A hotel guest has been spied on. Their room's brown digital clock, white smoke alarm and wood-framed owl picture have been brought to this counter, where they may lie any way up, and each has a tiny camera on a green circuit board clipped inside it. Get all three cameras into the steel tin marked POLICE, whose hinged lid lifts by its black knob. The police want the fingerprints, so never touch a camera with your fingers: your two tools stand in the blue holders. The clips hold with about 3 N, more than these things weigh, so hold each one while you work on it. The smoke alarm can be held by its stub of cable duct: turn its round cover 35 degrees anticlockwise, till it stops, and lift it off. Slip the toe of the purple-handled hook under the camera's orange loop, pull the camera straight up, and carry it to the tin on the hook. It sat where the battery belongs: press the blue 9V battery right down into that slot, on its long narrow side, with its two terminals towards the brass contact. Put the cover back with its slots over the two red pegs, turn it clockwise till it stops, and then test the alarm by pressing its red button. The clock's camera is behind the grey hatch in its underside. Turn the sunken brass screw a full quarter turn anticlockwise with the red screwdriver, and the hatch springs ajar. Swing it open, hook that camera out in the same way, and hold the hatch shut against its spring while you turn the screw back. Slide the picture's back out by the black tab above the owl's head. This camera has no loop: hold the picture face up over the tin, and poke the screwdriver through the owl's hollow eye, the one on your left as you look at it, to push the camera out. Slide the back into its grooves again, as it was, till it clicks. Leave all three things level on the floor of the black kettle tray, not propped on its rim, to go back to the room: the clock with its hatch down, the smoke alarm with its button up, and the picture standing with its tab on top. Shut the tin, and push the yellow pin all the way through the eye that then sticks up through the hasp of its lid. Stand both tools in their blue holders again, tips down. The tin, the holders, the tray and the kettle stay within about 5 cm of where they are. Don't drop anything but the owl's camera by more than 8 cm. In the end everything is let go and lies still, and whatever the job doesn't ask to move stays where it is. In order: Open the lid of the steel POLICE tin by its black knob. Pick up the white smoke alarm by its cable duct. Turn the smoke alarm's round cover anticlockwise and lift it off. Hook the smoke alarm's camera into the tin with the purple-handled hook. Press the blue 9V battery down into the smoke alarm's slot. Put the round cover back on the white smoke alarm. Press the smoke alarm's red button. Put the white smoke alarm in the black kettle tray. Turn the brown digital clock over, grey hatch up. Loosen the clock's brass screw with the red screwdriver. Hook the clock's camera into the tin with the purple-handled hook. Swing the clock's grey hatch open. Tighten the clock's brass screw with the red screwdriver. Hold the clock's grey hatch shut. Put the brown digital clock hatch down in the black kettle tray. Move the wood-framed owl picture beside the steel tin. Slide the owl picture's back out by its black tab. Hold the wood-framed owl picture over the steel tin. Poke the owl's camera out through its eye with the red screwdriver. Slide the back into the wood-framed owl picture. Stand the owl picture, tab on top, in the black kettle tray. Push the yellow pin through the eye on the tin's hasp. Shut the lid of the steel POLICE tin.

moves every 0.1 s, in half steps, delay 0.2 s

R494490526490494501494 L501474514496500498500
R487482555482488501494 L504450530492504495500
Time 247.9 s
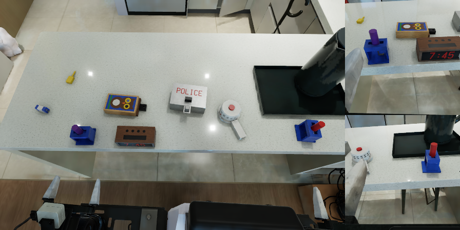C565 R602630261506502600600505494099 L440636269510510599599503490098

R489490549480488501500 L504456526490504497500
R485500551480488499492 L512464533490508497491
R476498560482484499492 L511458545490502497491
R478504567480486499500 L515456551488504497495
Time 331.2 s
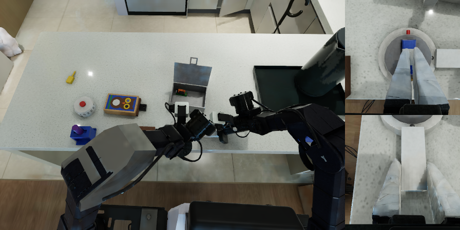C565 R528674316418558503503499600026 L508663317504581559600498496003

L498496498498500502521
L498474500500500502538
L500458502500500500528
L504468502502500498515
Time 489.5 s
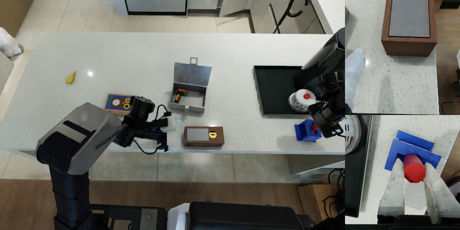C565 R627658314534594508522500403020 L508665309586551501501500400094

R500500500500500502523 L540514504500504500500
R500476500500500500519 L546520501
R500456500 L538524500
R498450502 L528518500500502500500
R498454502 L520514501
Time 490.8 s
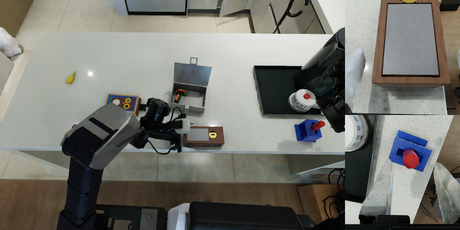C565 R627647314533594507522499403042 L520669309587549498497501400094

R498488500 L504506502500500502460
R498492498 L500504502500500502460
R498492498 L500504502498500502460
R498492498 L500504500498500500460
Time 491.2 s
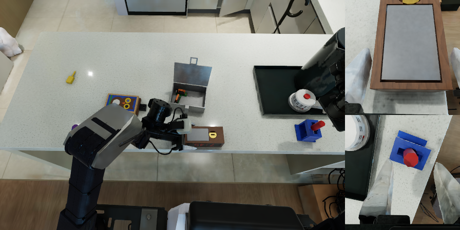C565 R627645314533594507522500403042 L521670309587550498497502400062

R498492498 L498504500498498500460
R498494500 L498506500498498502460
hold
hold
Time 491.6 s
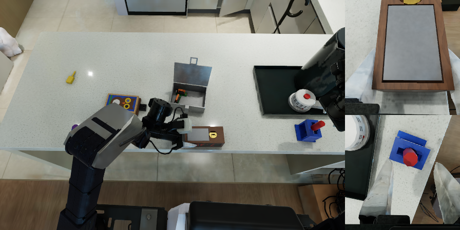C565 R627645314533594507522500403042 L521670309587549498497501400062

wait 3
R484494501506486496505 L496472502
R468490502514472493505 L494442506496498500490
R472492500512480497500 L496446506
R472492498512480495506 L495444516490494493490
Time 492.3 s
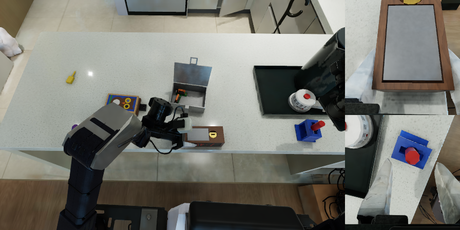C565 R625643315534593512528502404045 L521669309585552498498499400062

R464494502514472493505 L485446523474490494490
R454490501516466493508 L480442529472488494490
R456486501518466493506 L478442533474486494490
R456488501519466491508 L478444529471486492490
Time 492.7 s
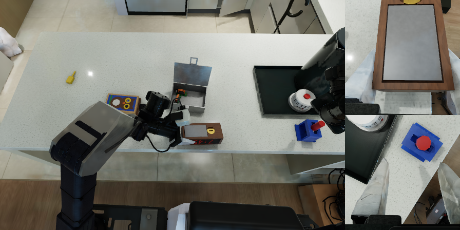C565 R617641316534589530548511413053 L517662311585553494506479402062

R456490501517466491505 L478444525471488492490
R456490501518466493508 L477444523471486492490
R456490501518466493506 L479444523471486492490
R454490499518466493508 L481444519473486492490
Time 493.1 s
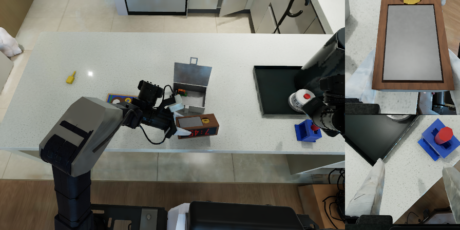C565 R609638317530582548568517429062 L513655315586550490516456412062

R454490501518466493505 L483448519473486492490
R454490501518466493512 L487450515473484492490
R454490501518466493510 L489452517471484492490
R454490499518466493520 L493454512473486492490
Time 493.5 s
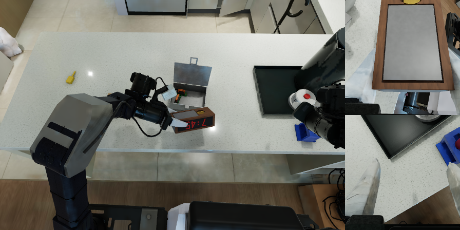C565 R601635317523574563582519447071 L509650317587547489524438425062

R454490499518466493515 L495456514473484492490
R454492501516466493508 L499460510473484492490
R456494501516466493500 L501460510475484492490
R456494501518466495500 L502462508475486492490
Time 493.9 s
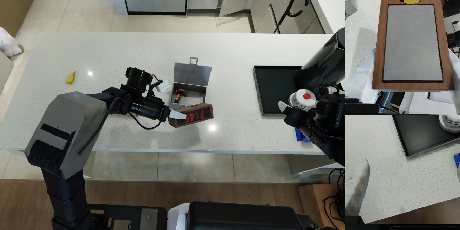C565 R592633318510565575594519471092 L508646319589544489532422447062

R456494499518468495500 L504464506475486492490
R456496499518468493500 L506466506473486492490
R454496499517466491500 L508466503473486492490
R456498501516466493500 L508468502473486492490
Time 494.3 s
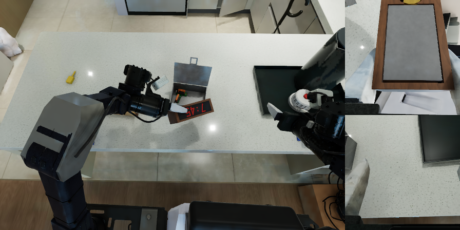C565 R582630318492554584599516499093 L508642321591540492537411475062

R454498501516466493500 L508470502473486492490
R456500501518466493500 L510468499473488492490
R456504501516466493500 L512468497475490492490
R458506501515468491500 L512466495475490490490
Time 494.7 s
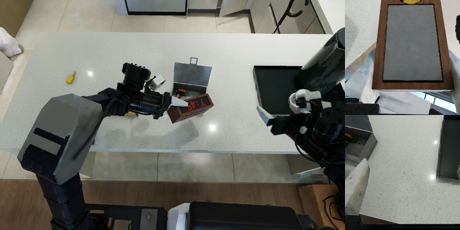C565 R574628319476544586597510522093 L509640322593537494537407500062

R456504501515468491500 L510466495473490490490
R454506501516466493500 L510466495473492490490
R456506501516466493500 L510466495473492490490
R458508501513468491500 L510466493471492490490
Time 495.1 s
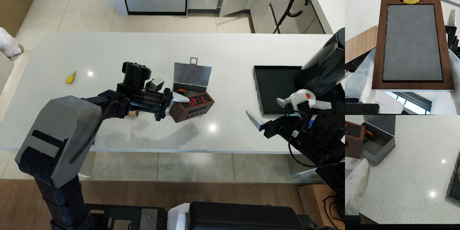C565 R565628319458536584589500545093 L510638322594534496533409526062

R458508503515468491500 L510466493471492490490
R456506503516466493500 L510466493473492492490
R456508503516466493500 L509466491473492492490
R458506505516468493500 L509466491473492490490
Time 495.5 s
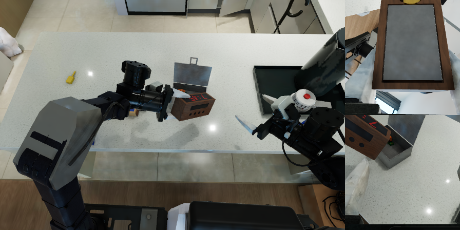C565 R556628318441530575576488564093 L511635322595530497527419552062

R456502505518468493500 L509466491473492490490
R456502505518468493500 L507466492473494490490
R454502505518466493500 L507464490471496490490
R456504505517466491500 L507464490471496490490
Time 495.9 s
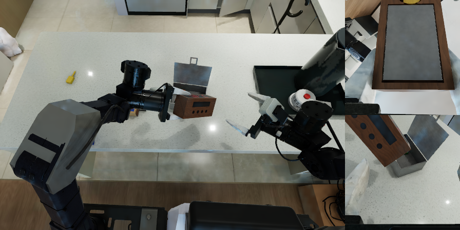C565 R546629318424525560555475580093 L513632321597525499517436575062

R456504505515468491500 L509464489473496490490
R458504503514470493500 L505470490488500493490
R464504502512474495500 L503476492504504494490
R472504502510478495500 L502480494506504496490
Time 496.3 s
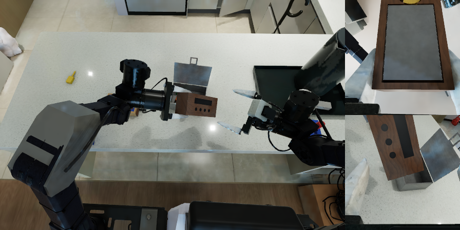C565 R538629318415523546536463585093 L514629321598522500511452587062

R484504503504488498500 L504480494506504496490
R486504503504490498500 L504480494506504494490
R484504501504488498500 L504478496508504494490
R482504501504488498500 L502484496504502496490
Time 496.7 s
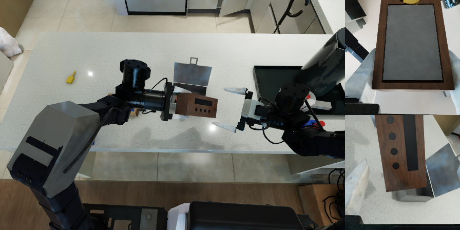C565 R534629319410523537524456587093 L514629320598522499511453588062

R484504501506488496500 L500492498
R484504499506488496500 L500496498
R486504501504490498500
R492504500502494500500
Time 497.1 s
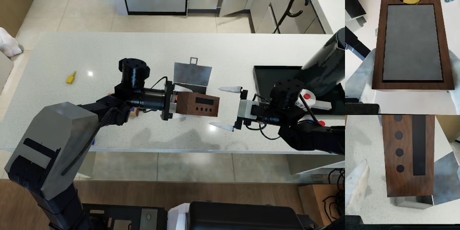C565 R531629319408523531516452586093 L514627320598520499511451586062

R498504500
R498504500
R500504500
R500504500
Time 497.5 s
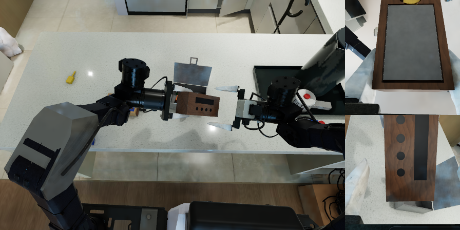C565 R529629319407524528514451586093 L514627320598519499511451586062

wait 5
R484504503498500498500
R472506506
R474504504
R478504505496498500500
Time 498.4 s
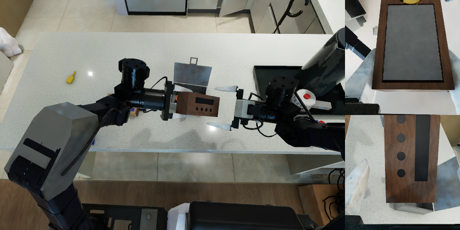C565 R527630319407524527513451586093 L514627320598519499511451586062

R480504507
R480504505
R486504503
R486502503
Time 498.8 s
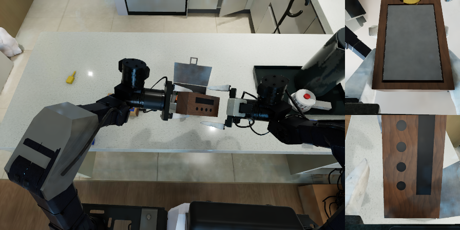C565 R524631320407525526512452587093 L514627320598519499511451586062

R486502505
R484502505
R484500505
R488500503
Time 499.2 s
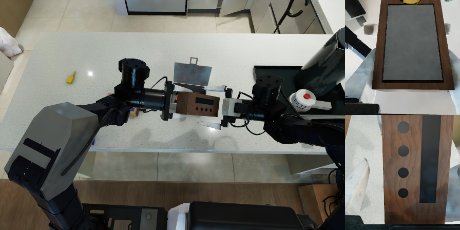C565 R521632320407525526511453587093 L514627320598519499511451586062

R494498500500502500460
R498498502500502500460
R498496500500500500460
R498496500500500500460
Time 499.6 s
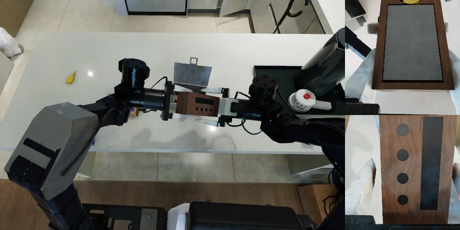C565 R520632321407525526512453587071 L514627320598519499511451586062

R498496500500500500460
R498496500500500500460
hold
hold
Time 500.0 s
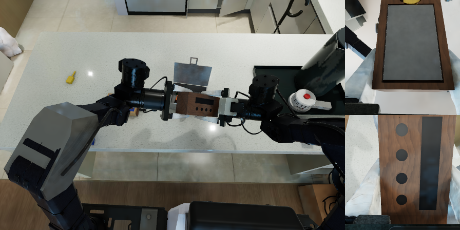C565 R520632321407525526512453587063 L514626320598519499511451587062

hold
hold
L502500500502500502530
L502500500502500502530
L500502500498500500525
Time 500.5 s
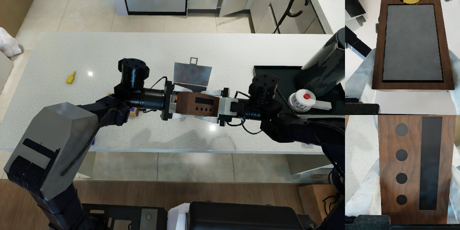C565 R520632321407526526512453587063 L514626320598519499511451586064

R502496502 L500506500496500500506
R502496502 L498508500
R502496500 L498506502
R502496500 L498504502
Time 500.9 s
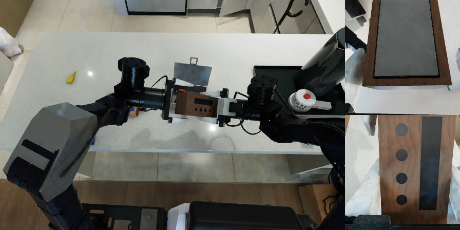C565 R519633321407526526511454588063 L514625320598519499511449586091

R502496500 L478500501
L460494502
L456490507
L462486504
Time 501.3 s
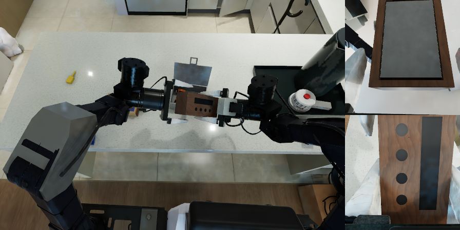C565 R519632321407526526512453588063 L512626319598519497512450586091

L468490502
L472490504
L478490503
L480490503
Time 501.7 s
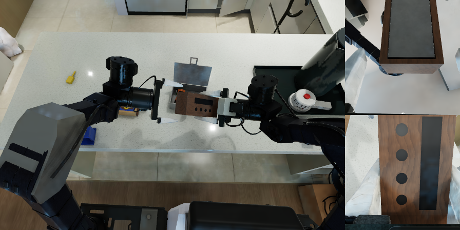C565 R519632321407526526512453588063 L506625319598520498512451586091

L482490503
L482490503
L482490501
L486492503
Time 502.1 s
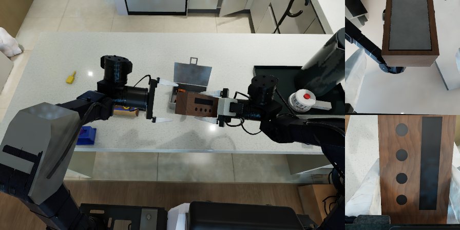C565 R519632321407526526512453588063 L503625320598520498512451587091

L492492502
L496494502
L496494500
L496494500
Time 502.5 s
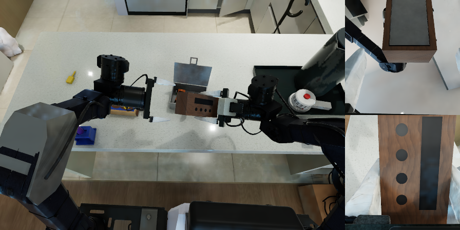C565 R519632321407526526512453588063 L501624320598520498512451587091

L498494502
L498496502
hold
hold
hold
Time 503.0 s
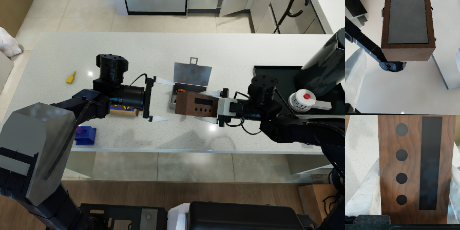C565 R519632321407526526512453588063 L501623320598519498511451586091

hold
R525510516492512498490 L480494507514498505500
R550518531486526499490 L461486514529496512500
R546516527490522499490 L467484514521494509500
R546516525488522497490 L465482512521494509500
R554518531484528497490 L456484509529498514500
R544514525488522497490 L464486508519496509500
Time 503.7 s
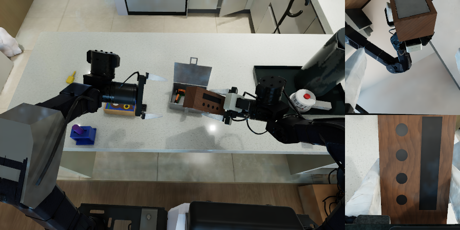C565 R527635325411529536523460589063 L495621321597524502513438578091

R546518523486522497490 L466482502519498511507
R552522529482526497490 L460484496527502516507
R544518523488520497490 L468486500517500511500
R548518525486522497490 L472488500519502511500
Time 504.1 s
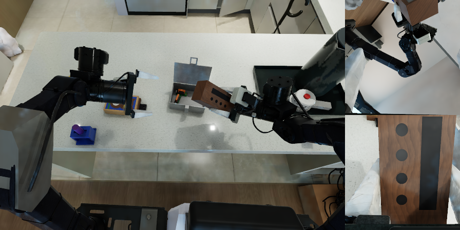C565 R535638330418534546536469588063 L488619321595532507520427566095

R554522529482528497490 L468494498525506516500
R544516523488522497490 L476494499515502513500
R546514525488520497490 L478496503517502513500
R552520531482526497490 L476502499525508516500
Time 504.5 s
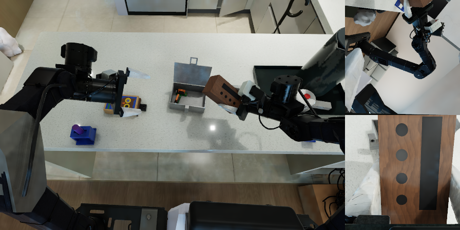C565 R546642336429541557552477582063 L481616321591539511529420552097

R544514527488522497490 L480500501517504513500
R546516527488522497490 L484502503515504513500
R554522531482526497490 L482506503523510519500
R544518525486520497490 L486504505517506513500
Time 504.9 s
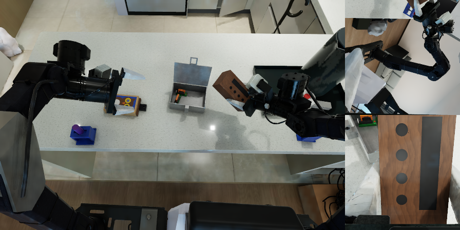C565 R554644340437548562563484576063 L478616321588546513539416538097

R546518527488522497490 L486506507515506513500
R552522531484528497490 L484514507521510519500
R544518525488520497490 L488510507513506513500
R546518527486520497490 L492514506513508513500
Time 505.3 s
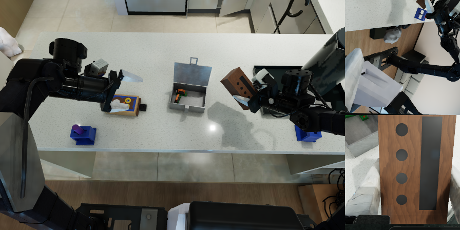C565 R564648346450556566575490565063 L475617321583554515551416521097

R554522531482528497490 L491518509521514519500
R544516525488522497490 L494514506513510513500
R546518525486520497490 L494514506511510513500
R554522531482526497490 L491518509517516521500
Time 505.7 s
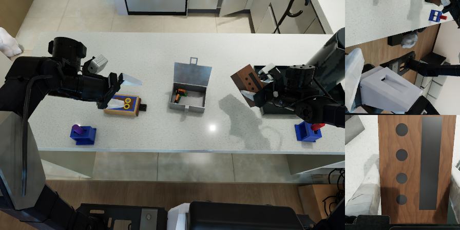C565 R573651351461563568584494554063 L473619322578560516559420508097

R544518527488522497490 L492514506513510515500
R546518525486522497490 L492514506511512513500
R554522529482526497490 L490516507517518519500
R544516525488520497490 L494514506511512513500
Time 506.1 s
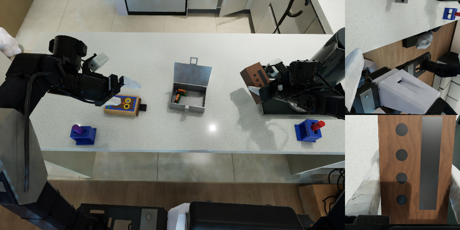C565 R581654355471569566591498542063 L471621323573566517567426495097

R548518527488522497490 L492514504511512513500
R554522529482528497490 L488516505515518521500
R542516525488520497490 L494512504509512515500
R548518525486520497490 L494512504509514513500
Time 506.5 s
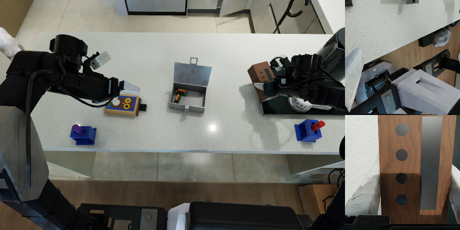C565 R589657359482576563596501527063 L469623324567572517574436480097

R556522529482526497490 L490516503513522519500
R544516525488520497490 L494514502509516513500
R548518525486522497490 L494512504507516514500
R556520529482528495490 L490514503511522519500
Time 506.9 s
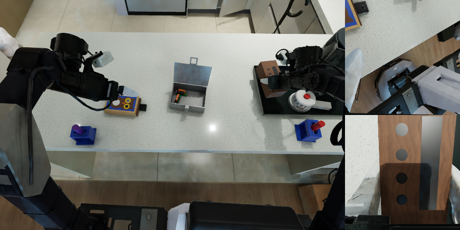C565 R599660364492582557599501512063 L466624325560578517578447466097

R542516527488520497490 L494512504507514514500
R523510513496508498490 L494514502507518514500
R504502502 L488516503511526519500
L486518505509528521500
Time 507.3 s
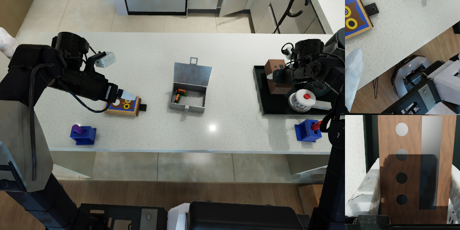C565 R607663369501587550600500498063 L464626326554583516578458453097

L486520505509530521500
L486522507509530521500
L486522507507530522500
L489524511507530522500
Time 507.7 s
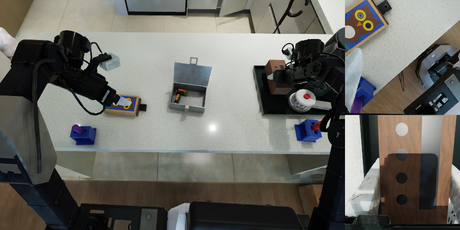C565 R607663369501587550600500497063 L460629326543589513570477432097

L489526513507530522500
L491532515505532522500
L491534515503532520500
L491538519503534520500
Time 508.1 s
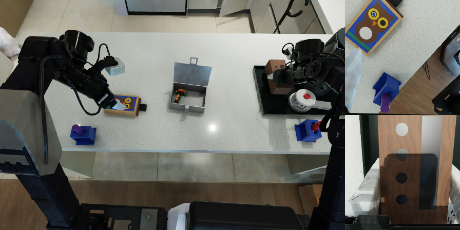C565 R607663369502587550600500497063 L457633328532594512558490419097

L491540521501534520500
L493546524501532520500
L494554528499532520500
L496562532499534518500
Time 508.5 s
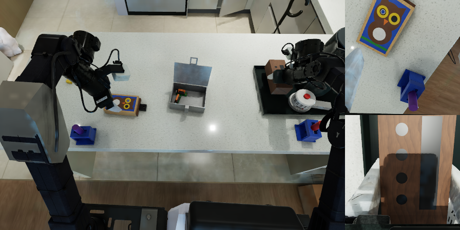C565 R607663369502587549600500497063 L454639332521597509538500407097

L498568536497536516500
L498568532495532516500
L500562526495526514500
L501550520495522510500
